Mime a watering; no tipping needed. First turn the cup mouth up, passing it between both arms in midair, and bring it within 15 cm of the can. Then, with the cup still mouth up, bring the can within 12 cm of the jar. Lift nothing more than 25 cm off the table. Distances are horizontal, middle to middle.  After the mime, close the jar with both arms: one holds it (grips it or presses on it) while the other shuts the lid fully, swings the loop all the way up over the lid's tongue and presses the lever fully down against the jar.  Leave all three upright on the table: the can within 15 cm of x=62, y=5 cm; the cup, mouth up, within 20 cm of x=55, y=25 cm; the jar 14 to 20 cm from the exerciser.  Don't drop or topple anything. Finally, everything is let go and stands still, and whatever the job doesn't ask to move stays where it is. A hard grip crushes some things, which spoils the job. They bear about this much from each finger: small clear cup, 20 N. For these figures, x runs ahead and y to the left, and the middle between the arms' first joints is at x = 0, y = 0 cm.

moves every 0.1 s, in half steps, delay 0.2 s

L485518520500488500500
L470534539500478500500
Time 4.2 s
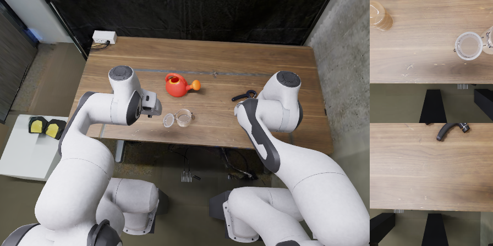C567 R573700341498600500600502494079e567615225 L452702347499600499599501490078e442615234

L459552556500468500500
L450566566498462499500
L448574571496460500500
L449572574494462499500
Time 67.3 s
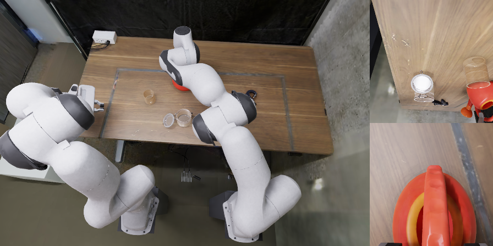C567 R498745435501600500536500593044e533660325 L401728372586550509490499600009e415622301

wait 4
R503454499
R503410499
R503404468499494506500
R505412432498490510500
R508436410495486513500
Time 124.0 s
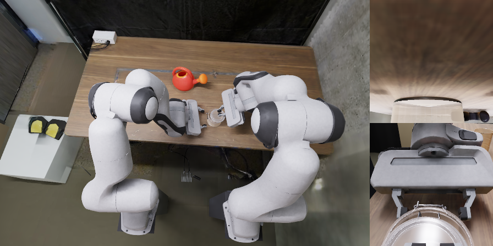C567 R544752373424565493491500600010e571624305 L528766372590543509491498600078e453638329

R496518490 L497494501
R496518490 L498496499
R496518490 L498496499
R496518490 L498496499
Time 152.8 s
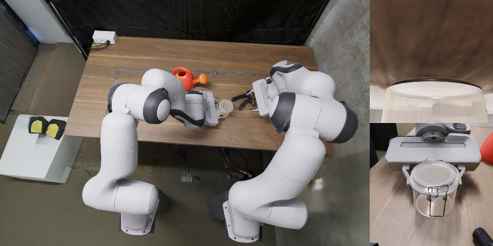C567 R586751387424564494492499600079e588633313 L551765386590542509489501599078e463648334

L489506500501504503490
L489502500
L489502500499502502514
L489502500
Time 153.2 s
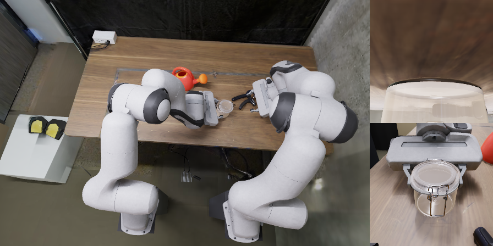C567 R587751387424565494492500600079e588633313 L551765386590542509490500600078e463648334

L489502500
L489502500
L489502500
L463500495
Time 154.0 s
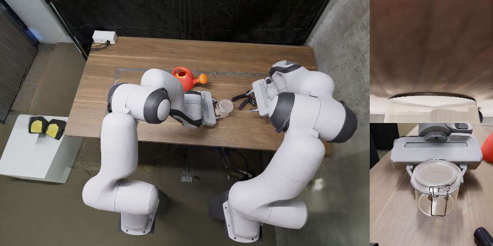C567 R586751387424565494491500600079e588634313 L546768387589544509490499600078e461647334

L383382468
L414398468
L445424466
L475452466
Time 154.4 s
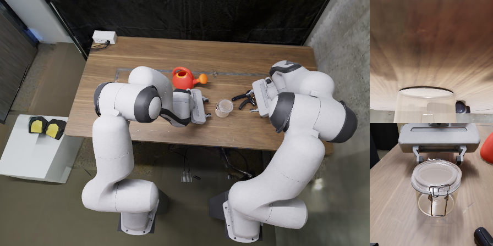C567 R586751387424565493491500600079e588634313 L530758387590543510490499599078e454639329

L492472468
L497480472
L497480477
L496480483
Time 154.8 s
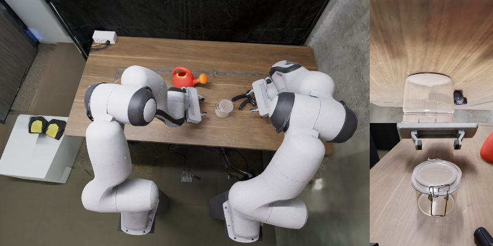C567 R586751387424565493491500600079e588634313 L528756385590543509490500599078e453635326

L497478488
L497478488
L497478488
L497478488
L497478488
L497478488
L496482490
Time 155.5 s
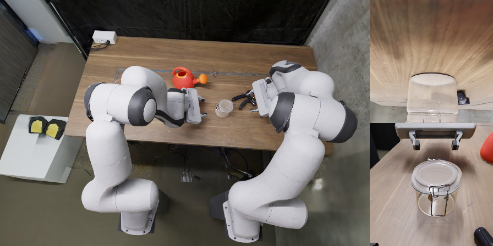C567 R586751387424565493491500600079e588634313 L528756384590543509490500600078e453634326

L497486492
L495492496
L496498498
hold
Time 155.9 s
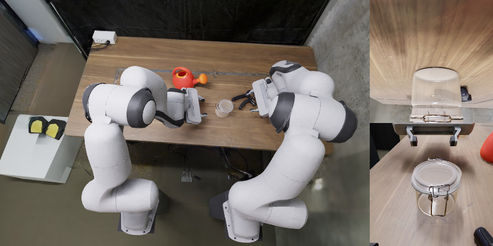C567 R586751387424565493491500600079e588634313 L528753383590543508491500600078e453633324

hold
hold
hold
hold
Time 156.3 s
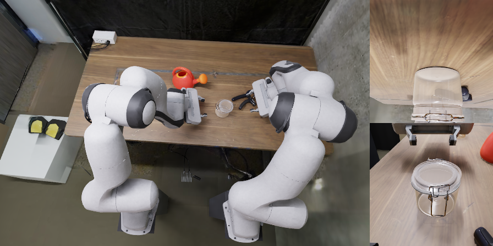C567 R586751387424565493491500600079e588634313 L528753383590543508491500600078e452632324

hold
hold
hold
L502504501
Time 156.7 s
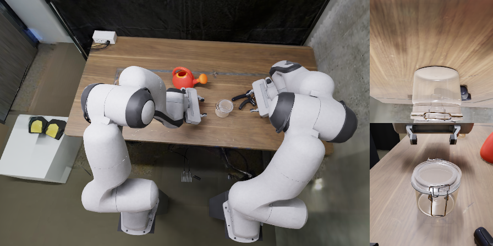C567 R586751387424565493491500600079e588634313 L527753383590543508491500600078e452632324

L502504501
L501504503
L501504503
L501504503
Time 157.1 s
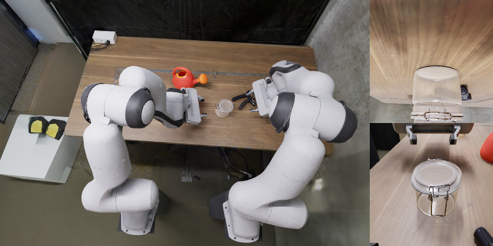C567 R586751387424565493491500600079e588634313 L527753383590543508491500600078e452632324

L501504503
L501504503
L501504503
L501504503
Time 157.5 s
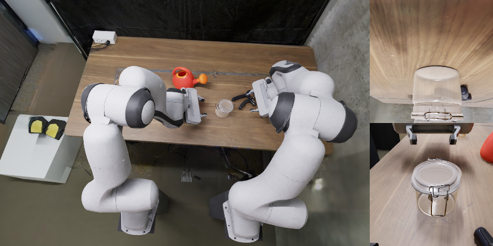C567 R586751387424565493491500600079e588634313 L527753383590543508491500600078e452632324

hold
hold
hold
hold
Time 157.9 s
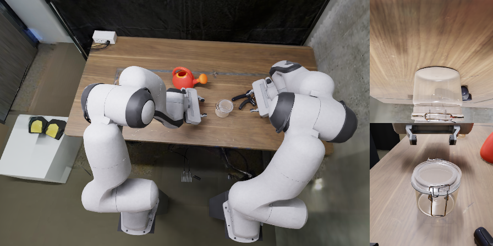C567 R586751387424565493491500600079e588634313 L527753383590543508491500600078e452632324

done
